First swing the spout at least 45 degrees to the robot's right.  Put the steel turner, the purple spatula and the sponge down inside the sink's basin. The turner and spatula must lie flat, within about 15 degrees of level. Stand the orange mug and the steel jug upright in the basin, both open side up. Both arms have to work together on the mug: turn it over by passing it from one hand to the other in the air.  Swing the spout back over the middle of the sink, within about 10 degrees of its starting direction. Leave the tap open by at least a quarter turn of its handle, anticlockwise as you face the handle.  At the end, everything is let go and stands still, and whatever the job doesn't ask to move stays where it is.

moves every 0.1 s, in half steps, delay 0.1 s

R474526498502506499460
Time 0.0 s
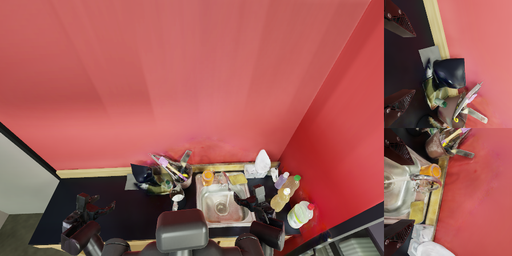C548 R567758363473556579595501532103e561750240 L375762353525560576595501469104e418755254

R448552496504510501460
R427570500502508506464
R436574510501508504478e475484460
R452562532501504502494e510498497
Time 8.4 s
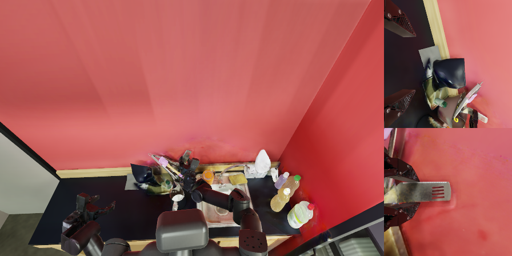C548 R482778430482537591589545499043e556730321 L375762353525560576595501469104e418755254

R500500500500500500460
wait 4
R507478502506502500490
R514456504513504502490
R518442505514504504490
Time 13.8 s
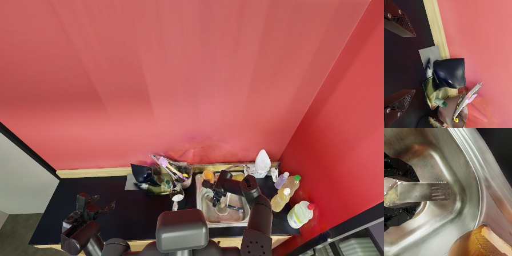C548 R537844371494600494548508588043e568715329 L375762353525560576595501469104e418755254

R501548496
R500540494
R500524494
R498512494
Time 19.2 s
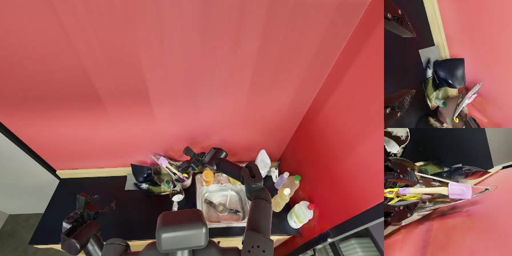C548 R471779409432571518531507595035e564699336 L375762353525560576595501469104e418755254

R453554504
R467542502
R475530500
R482524502
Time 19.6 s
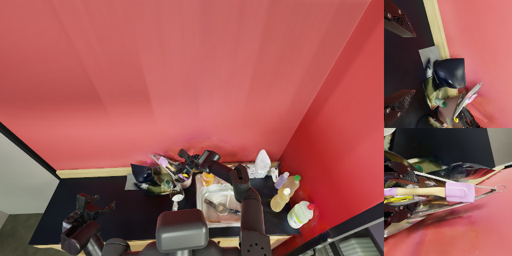C548 R464787411432571517531507595035e554704336 L375762353525560576595501469104e418755254

R481524500
R489516497499498498466
R495508497499498498466
R497504499500500500475
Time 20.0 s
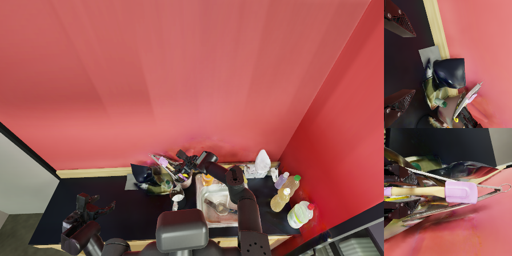C548 R462789411432571517531507595022e550706336 L375762353525560576595501469104e418755254

R499502498500500500480
R499502496500500500480
R499504498500500500480
R499504498
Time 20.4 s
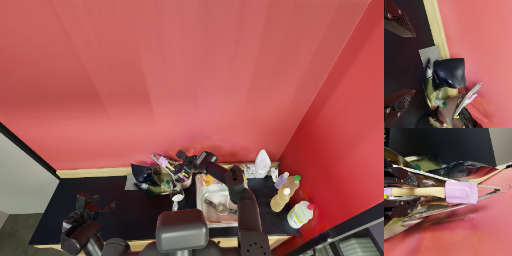C548 R462789411432571517531507595022e549706336 L375762353525560576595501469104e418755254

hold
hold
hold
hold
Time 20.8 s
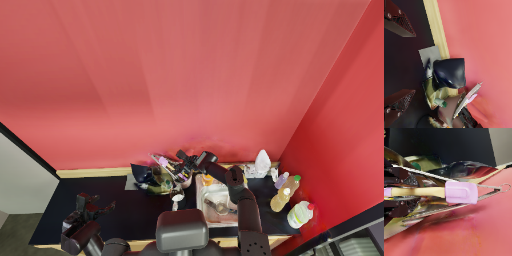C548 R462789411432571517531507595022e549706336 L375762353525560576595501469104e418755254

hold
R490482503499500503490
R482462508499502504490
R471440514501502508490
R468426519504500511490
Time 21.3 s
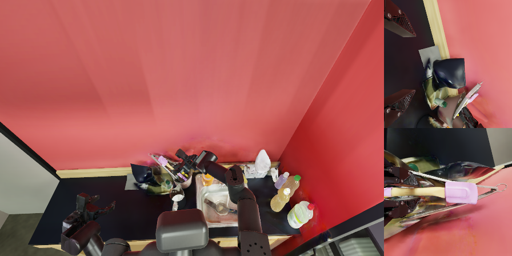C548 R459785412430570517532509594022e549704337 L375762353525560576595501469104e418755254

R469422516504500511490
R470420512504500513490
R469414508508500512490
R468410504510498512490
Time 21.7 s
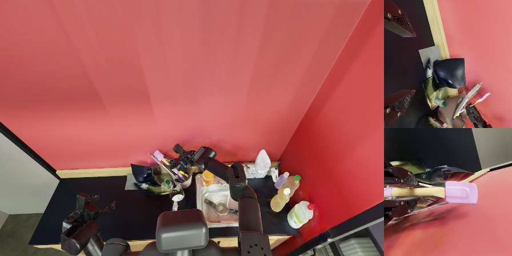C548 R453771413425564519531508595022e551700338 L375762353525560576595501469104e418755254

R465400496511496509490
R467394496510496505490
R482400489506496500490
R500410485504496494490
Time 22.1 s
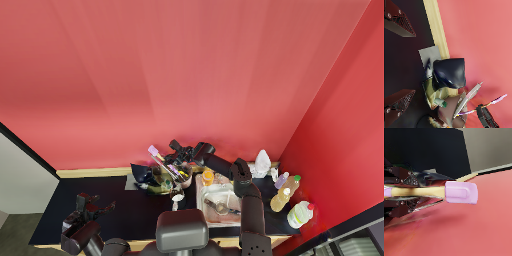C548 R447754410423560520528505596022e555693339 L375762353525560576595501469104e418755254

R506444494504498494490
R501470504
R501492504
R503494503
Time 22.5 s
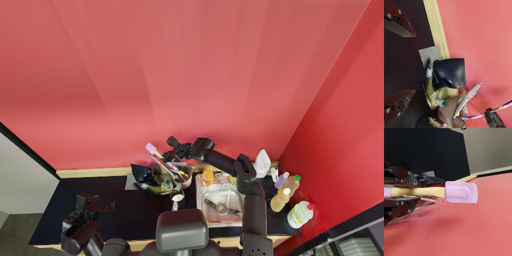C548 R448748409424562520527502596022e557688339 L375762353525560576595501469104e418755254

R503494503
R501494504
R501494504
R501496502
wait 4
R532506483495502491490
R567514468489506480490
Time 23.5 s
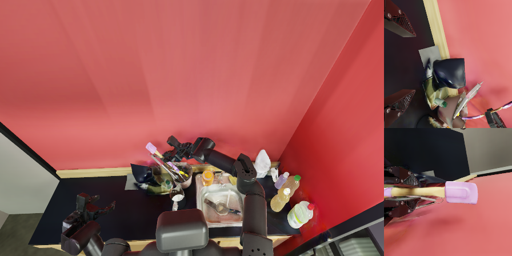C548 R450748408426564519528503596022e559686339 L375762353525560576595501469104e418755254

R604518456485508471490
R619520445483510466490
R629522444484510463490
R627522443484508463490
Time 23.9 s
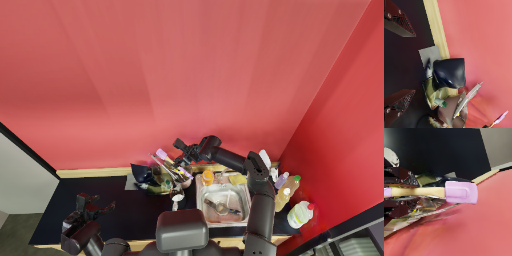C548 R473752397444581515536508593022e569679337 L375762353525560576595501469104e418755254

R625532445483510466490
R621538445483510468490
R621552445486508469490
R618560448487506473490
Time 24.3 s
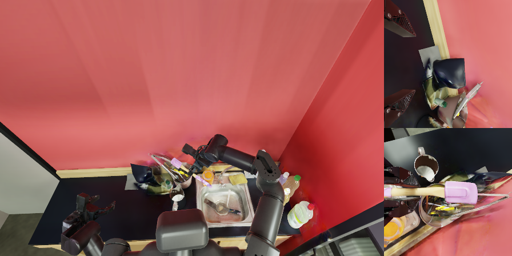C548 R497760386465593508544509589022e577675334 L375762353525560576595501469104e418755254

R615570446486506475490
R613576447486508475490
R612580443486508477490
R612582443486506477490
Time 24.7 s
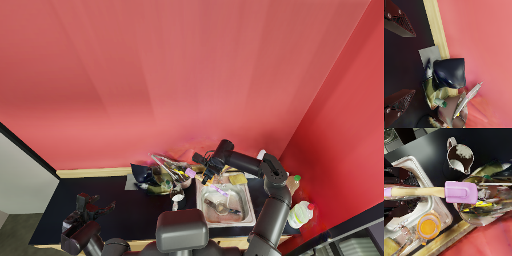C548 R520774376482598501550508586022e584677331 L375762353525560576595501469104e418755254

R611588446486506477490
R604592446487506479490
R586600454490506482490
R566604462491504486490
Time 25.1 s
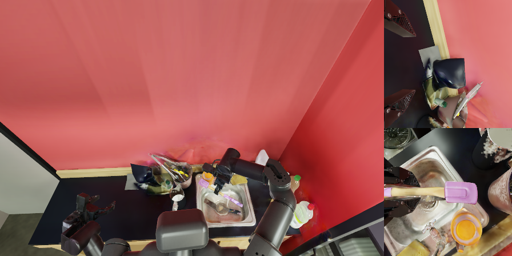C548 R540791368496600495555507584022e588683329 L375762353525560576595501469104e418755254

R538606473493502492490
R521608481494502494490
R506608486
R501608489
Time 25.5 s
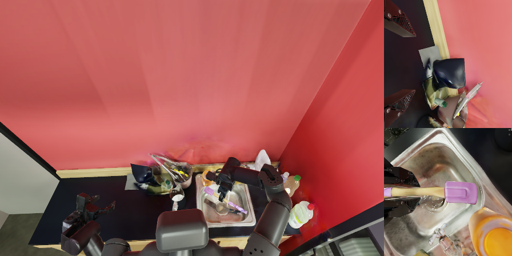C548 R545811365500600492556506582022e585693329 L375762353525560576595501469104e418755254

R495608491
R496608493
R495608491
R495608491
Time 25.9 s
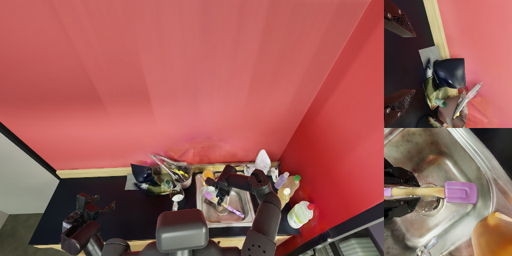C548 R544831366500600492556506582022e577704330 L375762353525560576595501469104e418755254

R497588490
R499566490
R500548494
R500542494
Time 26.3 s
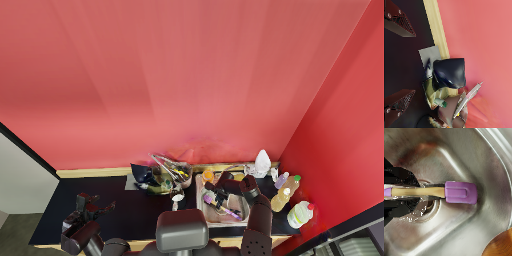C548 R544845366500600492557507582022e569713329 L375762353525560576595501469104e418755254

R500524494
R500510494
R499504496
R499504496
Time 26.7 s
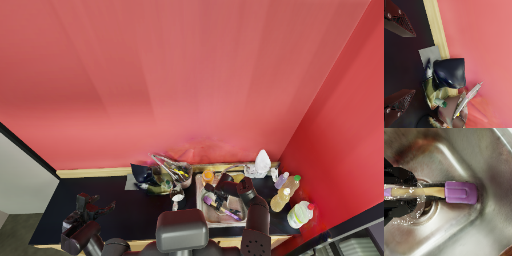C548 R544847365501600491557507582022e567716329 L375762353525560576595501469104e418755254

R499504496
hold
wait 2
R500500500500500500514
R500500500500500500514
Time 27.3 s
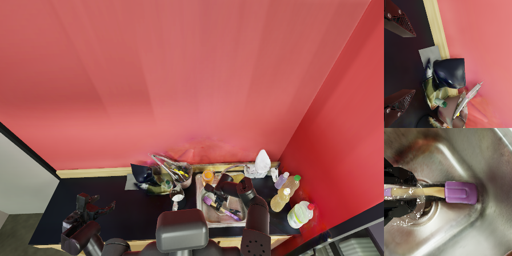C548 R544848365501600491556507582022e567716329 L375762353525560576595501469104e418755254

R500500500500500500512
R500500500500500500506
hold
hold
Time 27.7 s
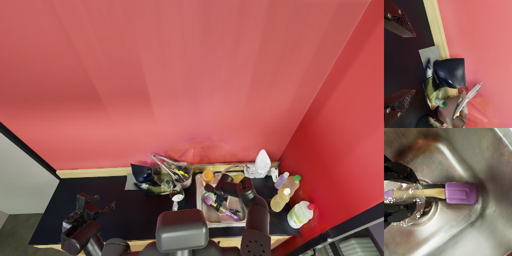C548 R544848365501600491556507582034e568715329 L375762353525560576595501469104e418755254

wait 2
R502464499502496499500
R504428499504492499500
R509384503506488500500
R508362506509486501500
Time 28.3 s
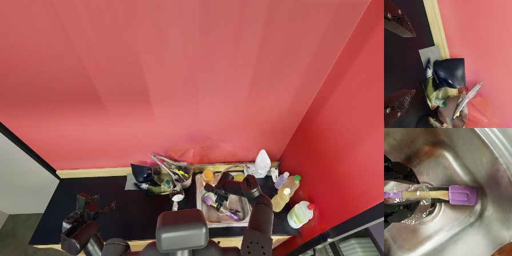C548 R545836363502600493552505585034e575707329 L375762353525560576595501469104e418755254

R522362522515478501540
R532374536519470500540
R560414556525460498540
R576448574528452497540
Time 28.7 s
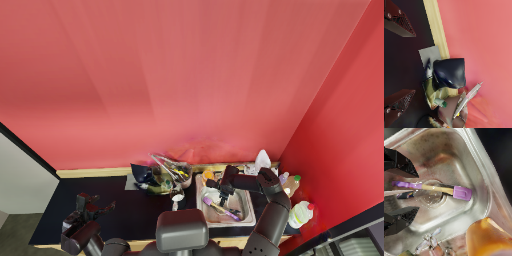C548 R551813371502600507531493595072e589691327 L375762353525560576595501469104e418755254

R592480578528450495531
R594496585528448497521
R595510594522458497509
R593518600518470496500
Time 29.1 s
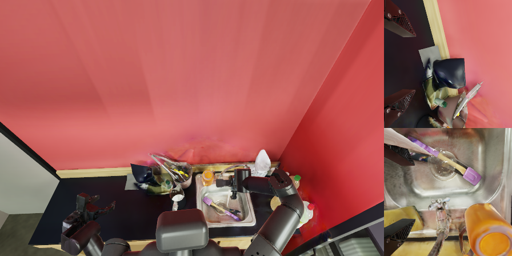C548 R567811389497596527495473596104e596687322 L375762353525560576595501469104e418755254

R564520589510486497500
R540524565
R512514536
R504506511
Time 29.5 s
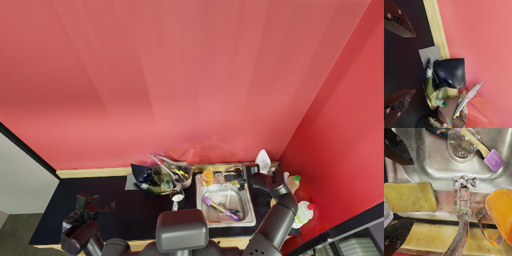C548 R576814404496595531488469594104e593691324 L375762353525560576595501469104e418755254

hold
hold
hold
R495524512
R492548521500498500500
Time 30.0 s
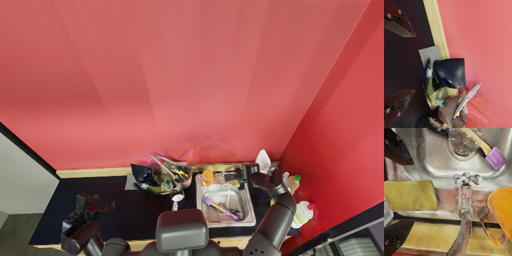C548 R576816405496595531489469594104e590695325 L375762353525560576595501469104e418755254

R492564520
R497568516
R499554511
R500540506
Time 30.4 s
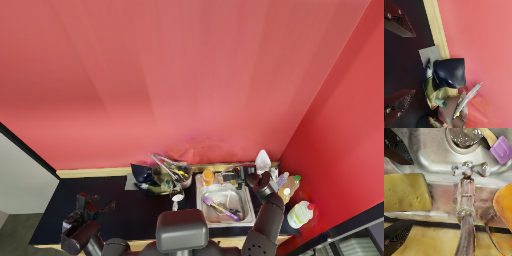C548 R575827409496595530487469594104e583704327 L375762353525560576595501469104e418755254

R501512497500500500486
R502492487500500500486
R508480485500500500475
R509476489502502499481
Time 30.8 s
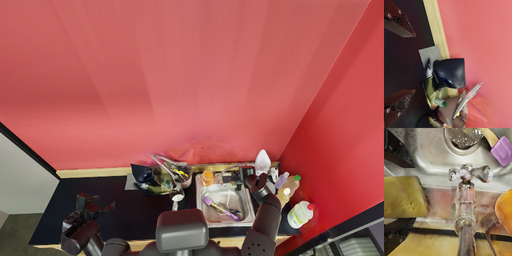C548 R574828407495595530487470594089e582705327 L375762353525560576595501469104e418755254

R507478489502502499460
R505480490500500500460
R507484496500500500460
R508488498499500498460
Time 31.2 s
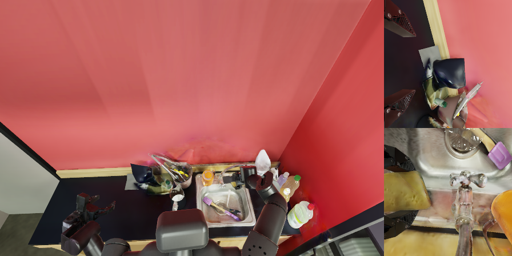C548 R575825405495595530488469594067e586701326 L375762353525560576595501469104e418755254

R506494500501500497460
R504496501502500499460
R506498500
R506498500
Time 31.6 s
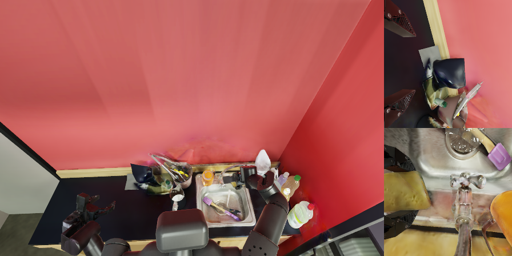C548 R575824404496595531488469594067e587700326 L375762353525560576595501469104e418755254

R504498501
R504498501
R503498501
hold
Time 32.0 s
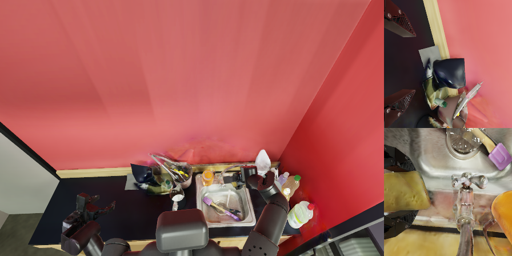C548 R575824405496595531488469594067e589698325 L375762353525560576595501469104e418755254

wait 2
R510486484
R519474467
R519466427497502499490
R511466396496502499490
R470478379492504502490
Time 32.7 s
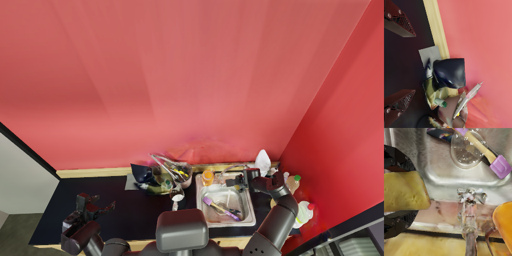C548 R579819391497596529488470595067e596692321 L375762353525560576595501469104e418755254

R439490381490508501490
R403504388486508502490
R395512395485508500490
R381526429487504500490
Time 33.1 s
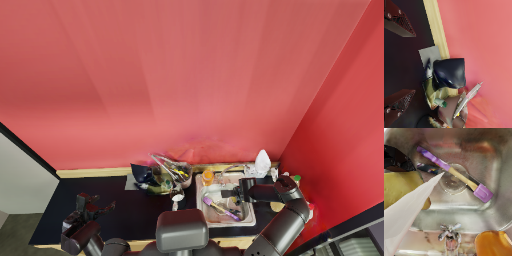C548 R565819369500598522496478597067e598689319 L375762353525560576595501469104e418755254

R368538454488502502490
R368552502494500502490
R373562536
R380566551
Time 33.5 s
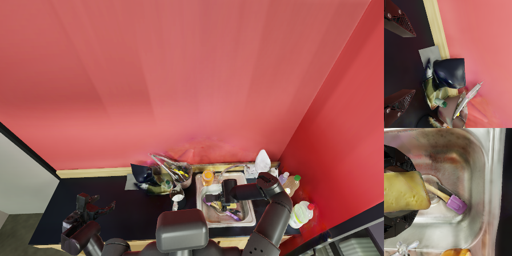C548 R541828368500598518497482598067e583697328 L375762353525560576595501469104e418755254

R384568550
R421572534
R458576520
R491566505
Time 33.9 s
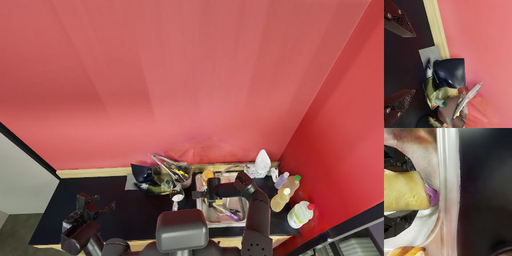C548 R526841377499598518497482598067e566709332 L375762353525560576595501469104e418755254

R496552499
R497528497
R496512495
R494504496
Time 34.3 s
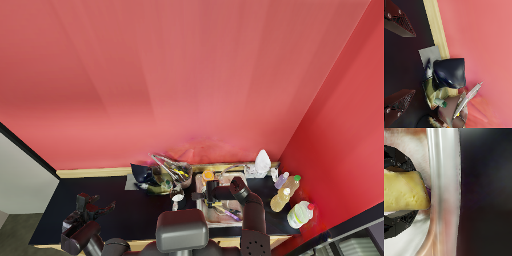C548 R526847377500598518497482598067e561715331 L375762353525560576595501469104e418755254

R495502497
R497502497
R497500499
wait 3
R500500500500500500518
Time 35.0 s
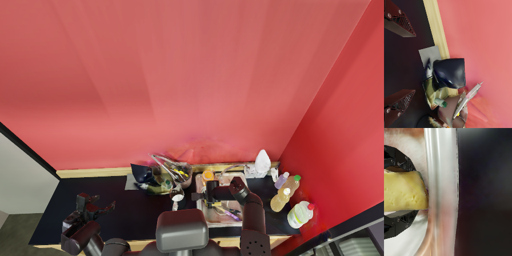C548 R525848377500599517497483598067e561715331 L375762353525560576595501469104e418755254

R500500500500500500518
R500500500500500500516
R500500500500500500507
hold
